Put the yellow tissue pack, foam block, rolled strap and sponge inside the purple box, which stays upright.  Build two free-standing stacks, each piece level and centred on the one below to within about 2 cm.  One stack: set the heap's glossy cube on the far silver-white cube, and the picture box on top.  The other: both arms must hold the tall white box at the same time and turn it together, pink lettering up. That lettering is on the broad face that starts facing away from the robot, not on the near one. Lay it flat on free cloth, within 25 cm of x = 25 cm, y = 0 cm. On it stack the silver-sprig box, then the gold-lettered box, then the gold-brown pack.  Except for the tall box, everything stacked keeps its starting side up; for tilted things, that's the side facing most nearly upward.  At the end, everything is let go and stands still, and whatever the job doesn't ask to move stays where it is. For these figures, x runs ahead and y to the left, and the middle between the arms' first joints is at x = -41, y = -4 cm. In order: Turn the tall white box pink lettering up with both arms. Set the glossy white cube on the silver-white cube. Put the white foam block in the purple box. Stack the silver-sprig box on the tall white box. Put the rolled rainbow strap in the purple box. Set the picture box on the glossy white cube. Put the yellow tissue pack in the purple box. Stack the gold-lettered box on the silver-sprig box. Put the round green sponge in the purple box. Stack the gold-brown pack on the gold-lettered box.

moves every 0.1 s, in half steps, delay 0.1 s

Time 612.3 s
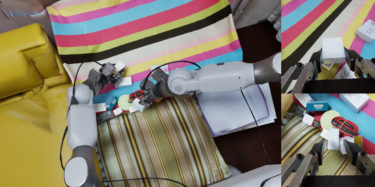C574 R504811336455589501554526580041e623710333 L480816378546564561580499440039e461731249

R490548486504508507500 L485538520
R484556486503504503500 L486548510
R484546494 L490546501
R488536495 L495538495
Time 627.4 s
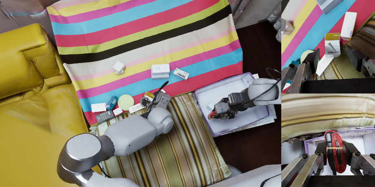C574 R586818319466594493480500598029e688698314 L514819337490589544587529461054e460697263

hold
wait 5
R504518501 L499516504502504501500
R508538500 L499534511505506503500
R518578497 L494550508
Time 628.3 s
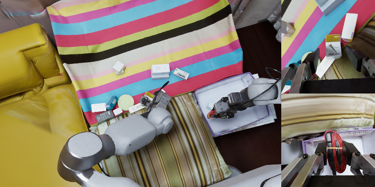C574 R585820320465594494480499598029e686698315 L514820338490589545586530460054e461697265

R522608496 L490554509
R522622496 L488544509
R514620497 L489534507
R508594498 L494518501500500500471
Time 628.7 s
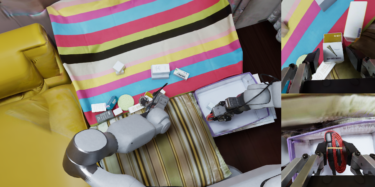C574 R588842320465594494480499598029e680707319 L512830340490588546586531459054e463701267

R507572496 L498506499500500500471
R506548499 L500502498500500500480e506492507
R503534497 L500502498500500500487e506492509
R502518500500500498525 L500502498498500500487
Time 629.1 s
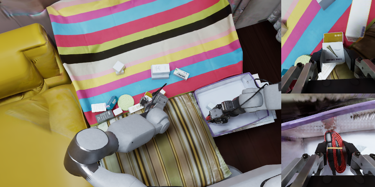C574 R588853320466594493480500598029e675714321 L512831340490588546586531459039e463702268

R501508498500500498525 L500502498498500500487
R501502498500500500520e507508494 L500488498
R501502498500500500506e509508494 L500472498
R501484498 L495446505501504496490
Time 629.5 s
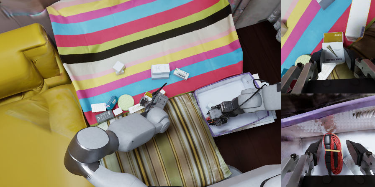C574 R588854320466594493480500598052e675715321 L512829340490589545586531459039e463700268

R500464498 L493428512504506491490
R498430500 L468426543508510482490
R496408501 L450436564508514473490
R491388521501510504506 L415450588510512473490
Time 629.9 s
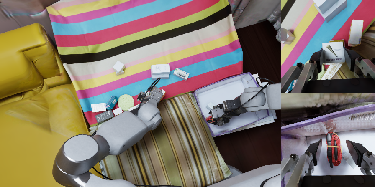C574 R589845320467594493480500598052e679710319 L511817344504588547586521453039e458692261

R487374538501518506506 L407462598510512473490
R464378553502530510511 L400474602509510477490
R441386559503538512508 L399478604509508479490e504540509
R415408555503542512511 L411482595508508482490e510550522
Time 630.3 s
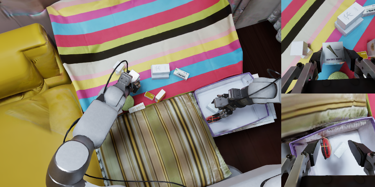C574 R584820329462593501502500600063e686703315 L494809365530581550582505443039e456691257

R397424555505546511508 L419482587506506484490
R380452541503546512511 L438484565504504491490
R374470530503544512508 L450486548503500495490
R369494521502542510507e393544558 L475494523
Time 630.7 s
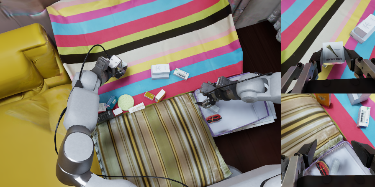C574 R562809340459589518537498593075e677707320 L483806378539577551580499440039e459698262

R366504518502540510500e376544555 L490498509
R380520508501534506500
R389528502500528506500
R418526494499518504500
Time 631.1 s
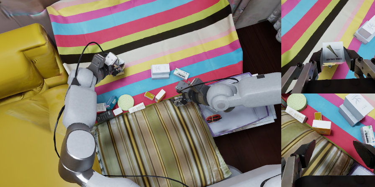C574 R539811343460587529558499582077e658716328 L481805379539577551580500440039e460699264

R443522496500512502500
R473512499500506502500
R491504498
hold
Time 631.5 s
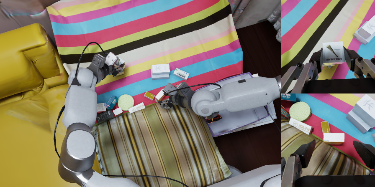C574 R529814342461586532563500577077e646722329 L481805379539577551580499440039e460699264

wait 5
R495518503500502500500 L492512508
R490534509 L486524516
R485548508 L486538516
R488554511 L488544511
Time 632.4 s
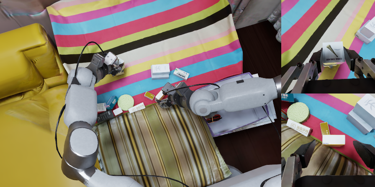C574 R527818343460586533564500577077e645724329 L480808381539577551580499440039e462702266

R492546508 L495538505
R498534507 L497528503
R499518502500500498462 L499512502500500500524
R500510498500500498462 L500504502500500500524
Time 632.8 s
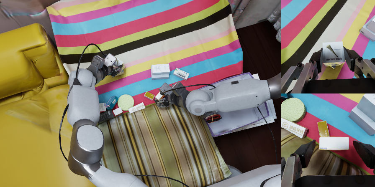C574 R526825345461586533565500576073e641728328 L479815382539577551580499440040e464707268

R499504496500500498472 L500500502500500500519
R501504496500500498490 L500500502500500500505
R501504496500500500495
R501504498500500500495
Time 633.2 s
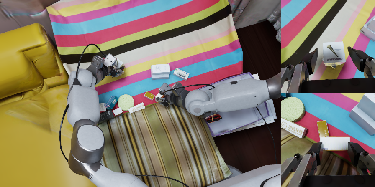C574 R525826345461586533565500576045e641728328 L479815382539577551580499440061e464707268

R501486498500500498495 L499484496
R501468496500500498505 L494468491
R506432500500502500500 L489446480500490502508
R515408502500504502500 L488438470499480502508
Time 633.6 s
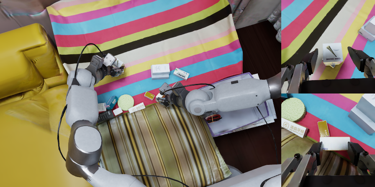C574 R527822345463587533565500576045e643726328 L478811381538577552581499442062e462704265

R558412508500510502500 L515458447498466500516e441458408
R599430508500516502500 L535482433497454503512e447484400
R628466506500518500500 L563508416496454499516
R629488502500514500500 L574516417498456499510
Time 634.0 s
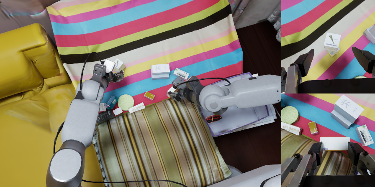C574 R542808347465587536573500569045e657719327 L475805371517579559595502469078e452698250

R635512503500514500500 L571538405494454500515
R636526500500514500500e615500433 L572544401494452500510
R630534498498512499500e604502430 L578552393496450499512e504564491
R617532497496510499500 L578558387494448500508e514580505
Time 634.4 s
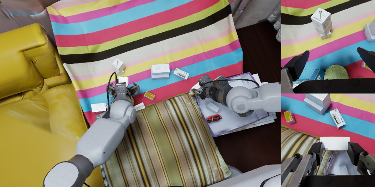C574 R569810350469586541579500561045e679716317 L485812353493580560600504507095e450704243

R585522501498506500500 L580558386494454500505
R562518499500504498500 L577550398496462499500
R528512495 L554538422496474499500
R509506496 L539526444498486499500
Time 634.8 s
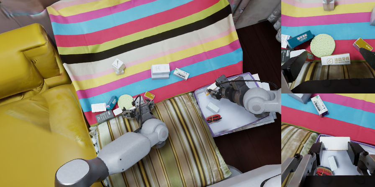C574 R585814351472586541582500557045e691714308 L497822332473581552592505539100e454717246

R499502496 L516508475500494500500e505522495
R499502496 L508504490e502514491
R499502496
R499502496
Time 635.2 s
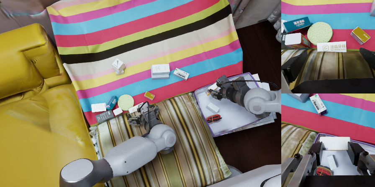C574 R586814350472587541582500557045e692714308 L501824327471582550590505543100e455722246

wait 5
R504518501 L499506502492500494500
R511538501 L497512505487500489500
R521580501 L486514516480500480494
R526610504 L486522516473500474494
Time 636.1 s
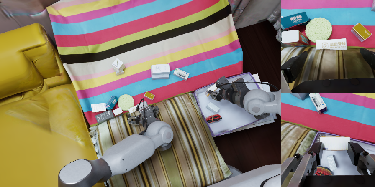C574 R586819350471586542582500558045e691716308 L501827327478588543591503542099e455721246

R523624500 L476526527486498487495
R516622500e472564497 L479536532
R508596500e478556493 L493540514
R509572502 L495534505
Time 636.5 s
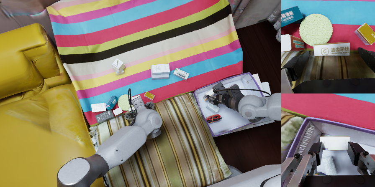C574 R589844349471587541582500558045e686725309 L498834331485593535591499542095e455720246

R504544507 L497518505498500500471e506516499
R503532505 L500508500498500499471e503512495
R505518503500500500528 L500500502500500498479
R504508501500500500528 L499500502502500500488
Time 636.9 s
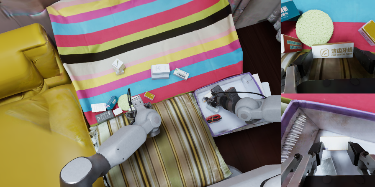C574 R589850350471587541582500557048e683730308 L498836331486593534591499541079e456722247

R503502503500502500521 L498502500500500500488
R502502501500502500506 L500502500500498500488
R502486501 L499484504
R502468501 L498466509
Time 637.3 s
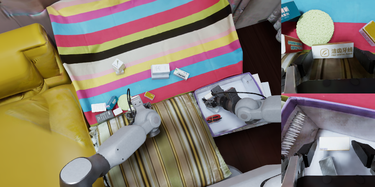C574 R589850350472587541582500557072e684730308 L498836331485593534591499542079e456722247

R500438506 L506434531497500497490
R498416509 L512416546492498494490
R489394490502494501500 L539416589488496493490
R486382470503488503500e550458469 L562430612483494492490
